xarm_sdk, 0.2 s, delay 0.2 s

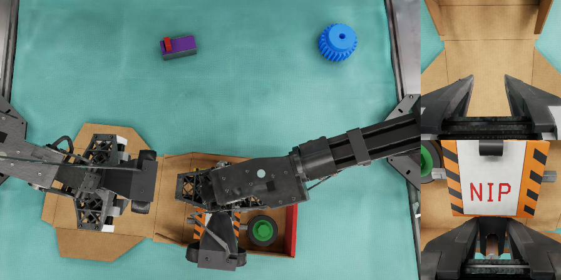R -108 -22 85, 1 0 -100, 11 99 0, 28. L -99 146 112, -4 -31 -95, -99 11 1, 36. Camera -160 13 786, 22 -2 -98, -1 -100 2
right.set_servo_cartesian([-108.1, -22.3, 84.8, -179.9, 0.5, 173.8])
right.set_gripper_position(358)
left.set_servo_cartesian([-99.1, 145.9, 112.1, 179.4, -18.3, -95.9])
left.set_gripper_position(459)

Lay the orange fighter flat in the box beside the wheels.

right.set_servo_cartesian([-107.2, -22.1, 46.7, -179.6, 0.6, 173.8])
right.set_gripper_position(0)
left.set_servo_cartesian([-99.2, 145.7, 112.2, 179.4, -18.2, -95.9])
left.set_gripper_position(462)
